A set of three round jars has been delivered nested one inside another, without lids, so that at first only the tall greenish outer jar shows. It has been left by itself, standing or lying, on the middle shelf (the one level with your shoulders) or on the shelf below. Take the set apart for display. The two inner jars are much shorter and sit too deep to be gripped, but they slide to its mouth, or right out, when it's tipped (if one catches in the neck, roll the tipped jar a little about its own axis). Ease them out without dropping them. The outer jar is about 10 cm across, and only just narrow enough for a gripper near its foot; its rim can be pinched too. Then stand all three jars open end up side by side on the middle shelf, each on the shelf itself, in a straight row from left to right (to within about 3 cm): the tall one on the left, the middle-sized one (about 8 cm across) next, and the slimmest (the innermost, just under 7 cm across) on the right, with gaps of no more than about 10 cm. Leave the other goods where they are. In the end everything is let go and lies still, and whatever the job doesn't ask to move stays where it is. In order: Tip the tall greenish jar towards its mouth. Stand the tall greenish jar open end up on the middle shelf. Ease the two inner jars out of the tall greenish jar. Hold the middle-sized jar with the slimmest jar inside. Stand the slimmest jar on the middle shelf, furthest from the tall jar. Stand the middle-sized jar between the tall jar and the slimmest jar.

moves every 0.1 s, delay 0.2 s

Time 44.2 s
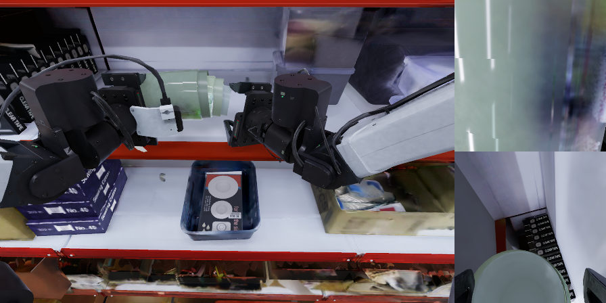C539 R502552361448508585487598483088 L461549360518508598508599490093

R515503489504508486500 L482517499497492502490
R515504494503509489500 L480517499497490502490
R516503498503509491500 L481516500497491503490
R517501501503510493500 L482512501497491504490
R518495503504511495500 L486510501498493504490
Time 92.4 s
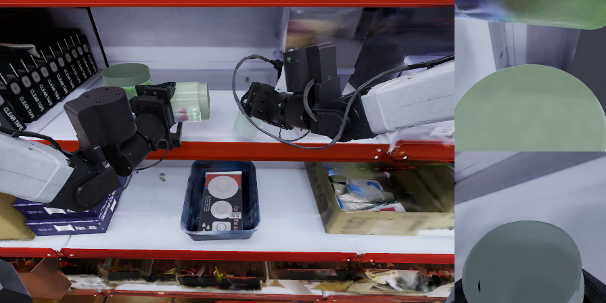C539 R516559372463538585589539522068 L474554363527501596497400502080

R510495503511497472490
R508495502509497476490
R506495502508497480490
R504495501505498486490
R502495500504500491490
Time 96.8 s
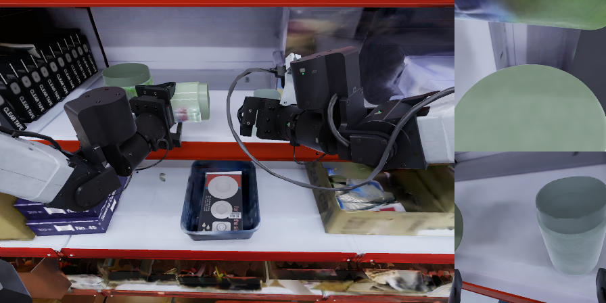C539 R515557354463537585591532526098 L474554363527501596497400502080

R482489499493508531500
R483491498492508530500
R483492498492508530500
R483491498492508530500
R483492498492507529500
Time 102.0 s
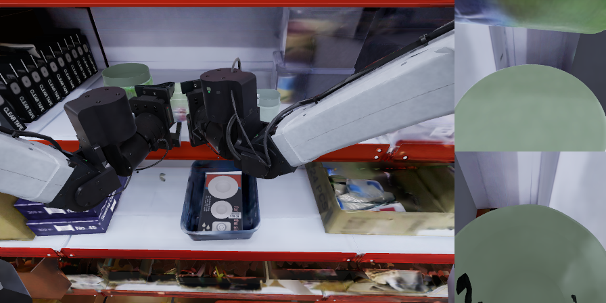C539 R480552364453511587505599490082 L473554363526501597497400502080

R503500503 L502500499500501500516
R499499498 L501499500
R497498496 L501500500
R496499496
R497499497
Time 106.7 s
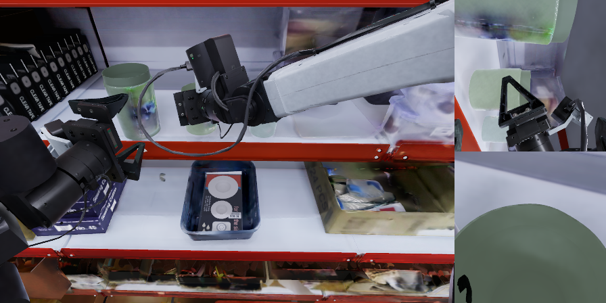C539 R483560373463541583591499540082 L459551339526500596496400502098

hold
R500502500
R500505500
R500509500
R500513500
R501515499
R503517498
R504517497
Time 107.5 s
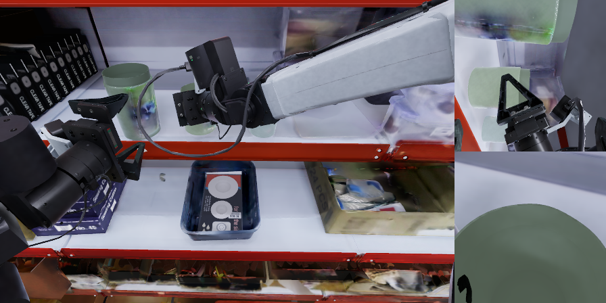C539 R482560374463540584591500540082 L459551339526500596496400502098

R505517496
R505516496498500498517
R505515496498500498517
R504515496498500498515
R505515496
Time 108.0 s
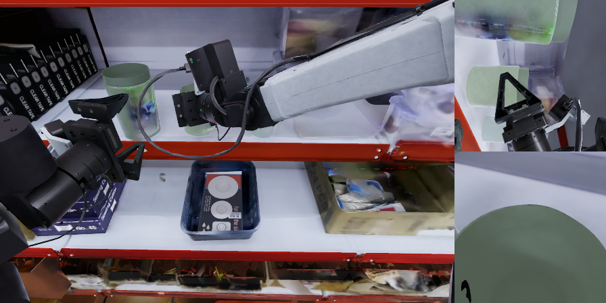C539 R482561374463539584591500540090 L459551339526500596496400502098

R504512497
R502507498
R502500496
R504496492
R507489483
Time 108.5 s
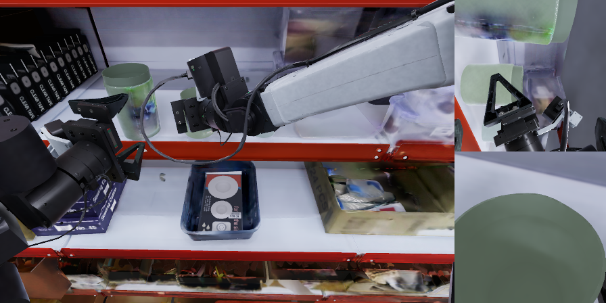C539 R483564373464542583591499540098 L459551339526500596496400502098

R510479475
R513469466502500503500
R512463459503500505500
R508469466503500505500
R509476469502500504500
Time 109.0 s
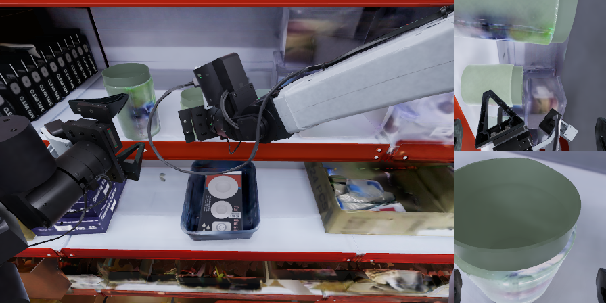C539 R488565367466544583592496540098 L459551339526500596496400502098

R510482472501501503500
R510482471501500503500
R507479475501500505500
R506481479501500504500
R505483482501501504500
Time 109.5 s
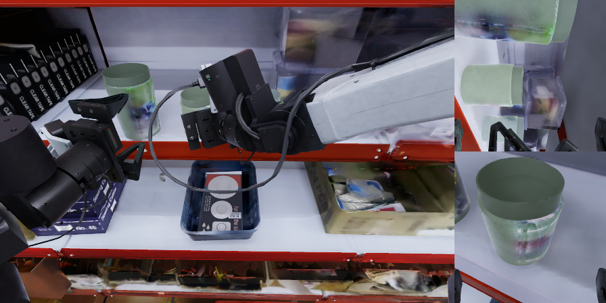C539 R492561356465543583591496540098 L459551339526500596496400502098

R504485483501500504500
R504485484501500504500
R503485485501500504500
R503484486501500504500
R503485485500500504500
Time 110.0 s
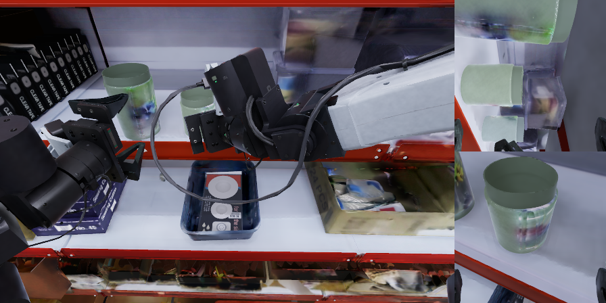C539 R494559351465542584592496540098 L459551339526500596496400502098

R502486488500500503500
R501486491501500504500
R500488493501500504500
R500488493501500504500
R499487493501499504500
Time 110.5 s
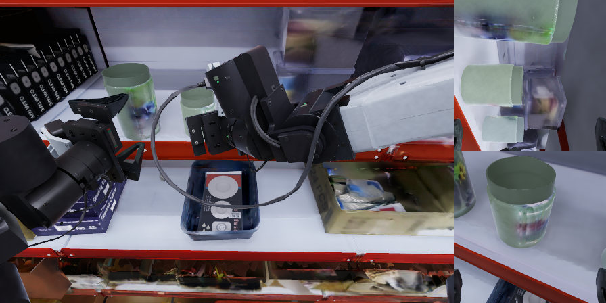C539 R495558349466543584592496540098 L459551339526501596496400502098

R499487493501499504500
R499489494501499504500
R499494496
hold
hold
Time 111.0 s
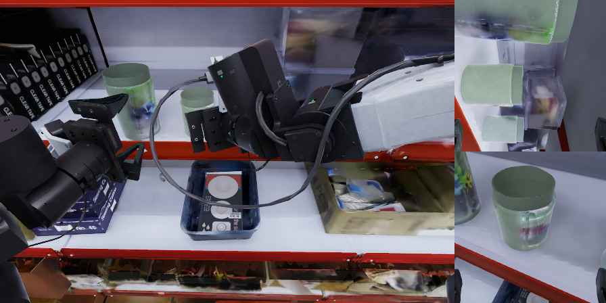C539 R495555348464541584592499540098 L459551339526501596496400502098

hold
hold
hold
hold
hold
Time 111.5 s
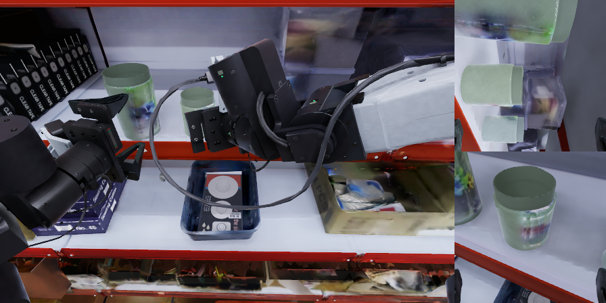C539 R495555347464541584592499540098 L459551339526501596496400502098

hold
hold
hold
hold
hold
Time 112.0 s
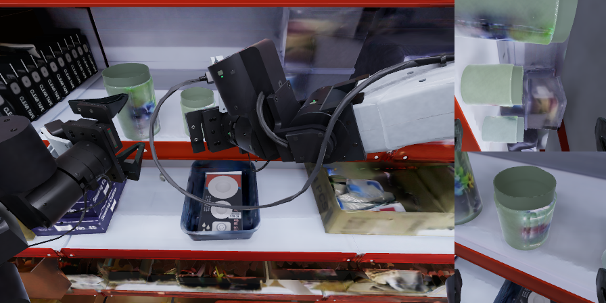C539 R495555347464541584592499540098 L459551339526501596496400502098

hold
hold
hold
hold
hold
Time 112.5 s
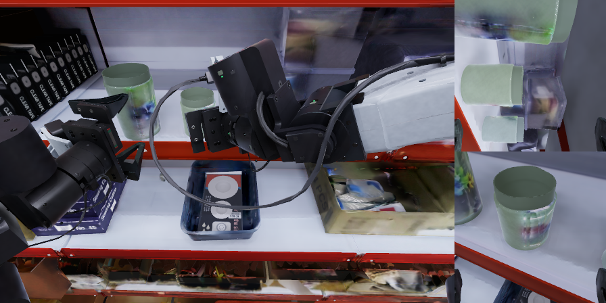C539 R495555347464541584592499540098 L459551339526501596496400502098

done
